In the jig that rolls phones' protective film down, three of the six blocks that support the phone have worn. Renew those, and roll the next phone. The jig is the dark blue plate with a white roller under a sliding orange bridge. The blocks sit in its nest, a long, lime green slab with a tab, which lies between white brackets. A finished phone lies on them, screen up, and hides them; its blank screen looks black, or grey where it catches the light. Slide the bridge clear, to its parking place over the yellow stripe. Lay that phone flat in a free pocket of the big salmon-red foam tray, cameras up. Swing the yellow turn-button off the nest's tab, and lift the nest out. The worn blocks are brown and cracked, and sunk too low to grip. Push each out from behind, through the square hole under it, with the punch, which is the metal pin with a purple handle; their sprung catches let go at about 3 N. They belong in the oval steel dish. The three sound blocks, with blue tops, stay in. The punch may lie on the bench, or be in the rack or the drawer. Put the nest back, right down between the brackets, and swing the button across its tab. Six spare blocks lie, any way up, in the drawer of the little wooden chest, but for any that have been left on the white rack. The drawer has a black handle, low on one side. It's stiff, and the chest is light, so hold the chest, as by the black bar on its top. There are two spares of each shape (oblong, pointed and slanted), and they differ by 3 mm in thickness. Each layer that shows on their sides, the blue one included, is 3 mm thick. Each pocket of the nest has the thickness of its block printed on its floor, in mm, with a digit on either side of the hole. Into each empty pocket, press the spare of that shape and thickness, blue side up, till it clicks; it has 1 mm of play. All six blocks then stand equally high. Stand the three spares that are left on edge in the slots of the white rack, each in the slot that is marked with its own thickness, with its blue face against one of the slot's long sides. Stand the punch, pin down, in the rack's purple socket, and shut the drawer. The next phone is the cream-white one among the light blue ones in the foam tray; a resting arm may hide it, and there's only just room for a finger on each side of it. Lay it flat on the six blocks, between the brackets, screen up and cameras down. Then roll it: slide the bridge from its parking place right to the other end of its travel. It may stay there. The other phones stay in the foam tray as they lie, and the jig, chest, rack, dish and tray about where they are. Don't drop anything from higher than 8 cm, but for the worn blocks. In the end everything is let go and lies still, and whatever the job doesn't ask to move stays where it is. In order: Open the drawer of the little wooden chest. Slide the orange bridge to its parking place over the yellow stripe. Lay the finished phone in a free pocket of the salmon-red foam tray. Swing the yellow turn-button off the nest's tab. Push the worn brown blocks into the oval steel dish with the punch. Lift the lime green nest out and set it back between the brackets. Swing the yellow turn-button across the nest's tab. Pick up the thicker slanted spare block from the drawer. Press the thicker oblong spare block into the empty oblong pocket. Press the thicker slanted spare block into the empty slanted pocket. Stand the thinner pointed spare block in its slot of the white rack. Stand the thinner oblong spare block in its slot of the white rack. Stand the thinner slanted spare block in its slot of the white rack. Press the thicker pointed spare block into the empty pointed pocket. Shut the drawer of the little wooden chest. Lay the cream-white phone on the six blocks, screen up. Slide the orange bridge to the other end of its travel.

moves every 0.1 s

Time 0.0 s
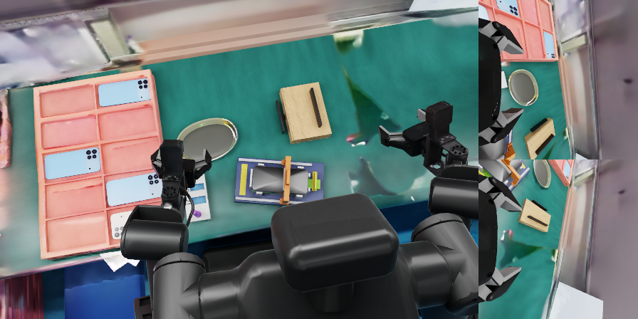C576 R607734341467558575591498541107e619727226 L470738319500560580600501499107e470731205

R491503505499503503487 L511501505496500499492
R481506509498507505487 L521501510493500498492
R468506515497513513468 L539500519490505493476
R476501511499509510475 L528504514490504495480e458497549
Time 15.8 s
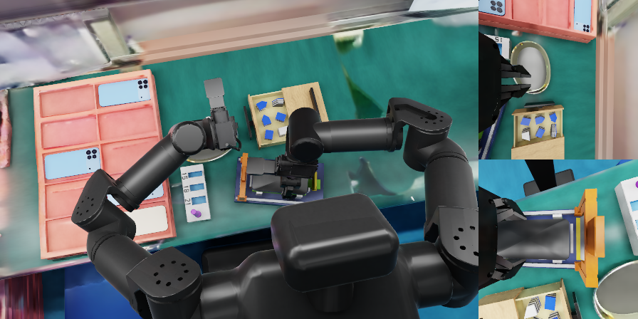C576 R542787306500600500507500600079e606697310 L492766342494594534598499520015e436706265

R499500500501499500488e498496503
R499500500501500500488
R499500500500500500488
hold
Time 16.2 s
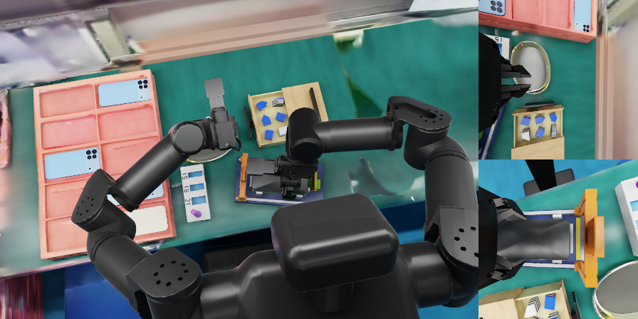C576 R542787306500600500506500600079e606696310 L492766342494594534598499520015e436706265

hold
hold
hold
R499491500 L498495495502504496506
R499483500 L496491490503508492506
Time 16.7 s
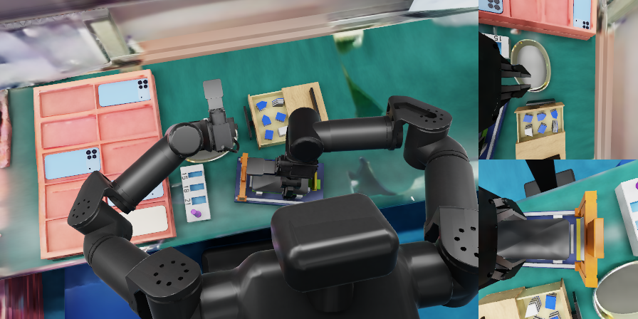C576 R542785306500600500506500600079e606695311 L492764341500593536599494516018e433704262

R497472501 L490484481505513486518
R498468502e503473513 L489478474507518480515
R488459501498501508490e511466513 L482475472510519480525
R483451503497501513490 L483475471511520480518
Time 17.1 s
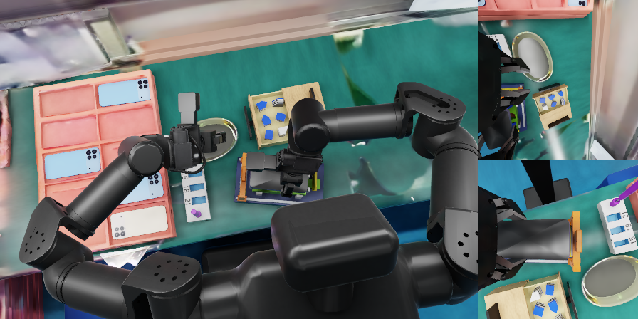C576 R538771305493600497507504600079e609687314 L489755331538582543592464486043e418692246

R470455499494502521490 L483477469511519481526
R458461496491503528490 L483477469512519481517
R457471493489503530490 L484477468514518480525
R457478492488503530490 L484478468514517480517
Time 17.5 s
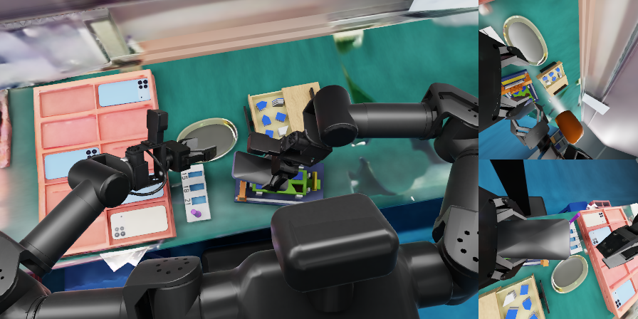C576 R521756304454588484505520598079e621687310 L484742319573554542568445451073e409675229

R458483490486503529490 L484482466514515480525
R458485490486503529490 L483482468515514479517
R458487492486503529490 L484485469514512481512
R458489491486503529490 L486487474513510483500
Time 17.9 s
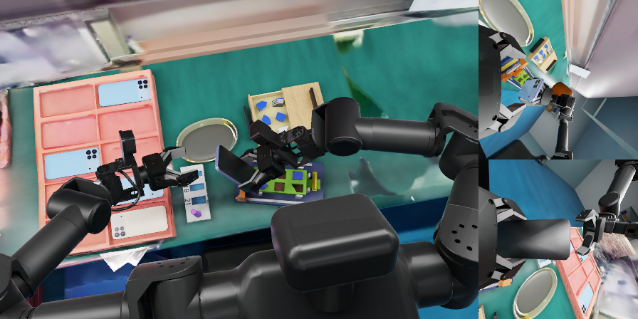C576 R503749301422555472495539592079e625697303 L478731307593519533537444426095e408669224

R458488492485502528490 L490492481509507488500
R457486490485501529490e478544475 L494496488505503492500
R461486494487502525490e474541476 L498498494503501496500
R466487493487502521490 L499502498
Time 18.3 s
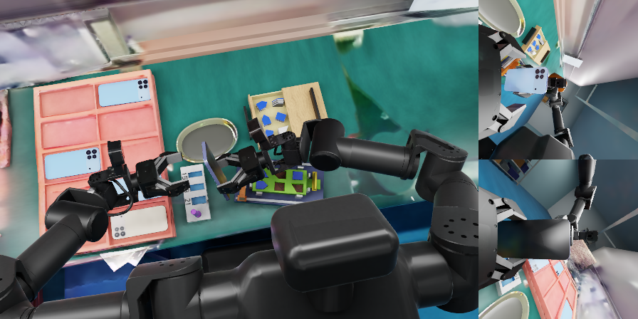C576 R486743298407516466478551583079e618711294 L476729302595507529528447420095e409670223

R476488497492501515490
R484492498495501510490
R492494500497501505490
R497497499
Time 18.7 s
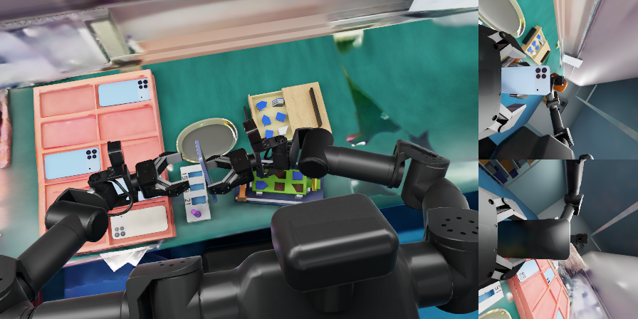C576 R481741297406503466472553580079e612716291 L476729302595507529528447420095e409671223

R499497501
R499497501
R499497500
R499497500
R499497500
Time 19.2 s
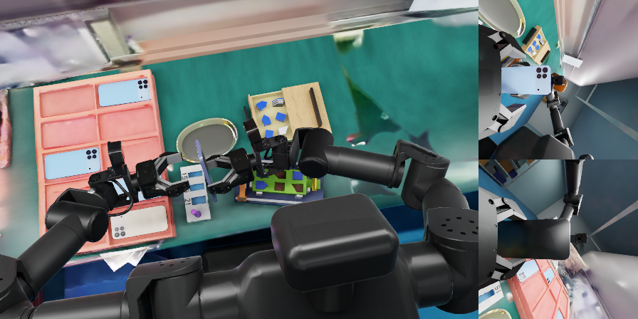C576 R481741297406502466473554580079e612716291 L476729302595507529528447420095e409671223

R499498500
hold
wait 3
L507499503499501499500
L513498507
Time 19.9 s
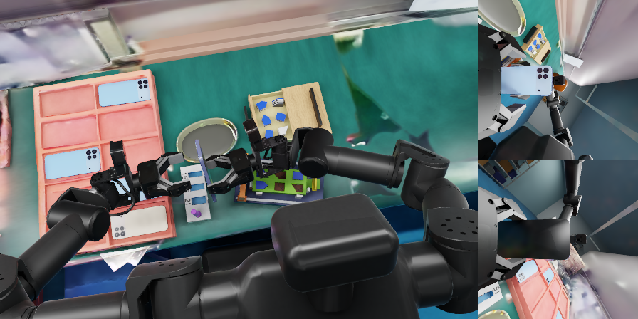C576 R481740297406502466472554580079e612716291 L478730303596507529527446421095e409672224

L516497509
L517498507
L517499505
L515498505
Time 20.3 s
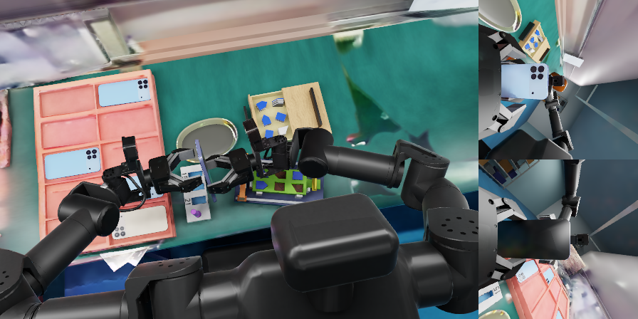C576 R481740297406502466472554580079e612716291 L484730305596507528527446421095e409675225

L508498503
L503498502
L501499501500500500471
L500498501500500500471
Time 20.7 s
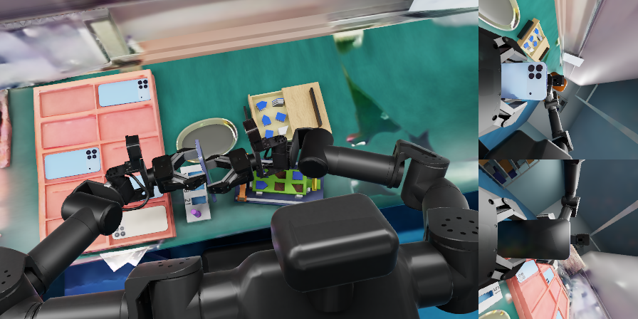C576 R481740297406502466472554580079e612716291 L486730306596506528527446421083e410676225

L500498501500500500479
L501498501500500500488
L501498500500500500488
L500499500500500500488
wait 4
